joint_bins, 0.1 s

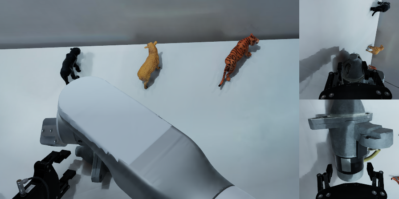R joints 82 13 -91 -68 7 54 63, 525 -21 79, 20 5 -98, 98 0 20, 71. L joints 0 11 16 -113 -103 -13 52, 495 136 61, 79 -18 -59, 60 -1 80, 40. Camera 299 -208 735, 43 25 -87, 11 -97 -22

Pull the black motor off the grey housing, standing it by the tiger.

127 128 128 129 128 127 127 255 128 127 129 132 128 129 122 142
